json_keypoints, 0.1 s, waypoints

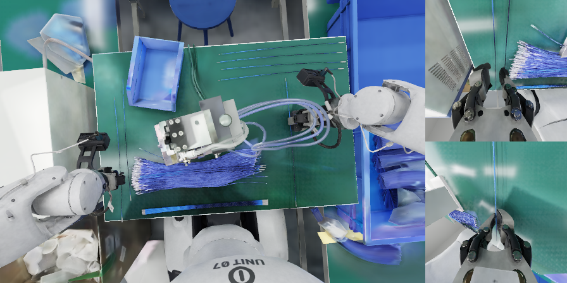R 352 -202 19, 0 50 -86, 0 -86 -50, 2. L 233 304 36, 0 0 -100, -3 -100 0, 17. Camera 310 25 750, 0 0 -100, -8 -100 0
{"right": {"points": [352.0, -262.5, 123.0, 351.8, -192.9, 24.6, 351.8, -211.6, 13.7]}, "left": {"points": [233.1, 304.8, 156.4, 232.6, 285.6, 36.5, 233.7, 322.9, 36.3]}}

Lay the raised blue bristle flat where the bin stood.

{"right": {"points": [352.0, -262.8, 122.8, 351.8, -191.1, 25.6, 351.9, -214.2, 12.3]}, "left": {"points": [232.4, 305.9, 145.5, 232.1, 285.3, 25.8, 233.0, 323.3, 25.3]}}
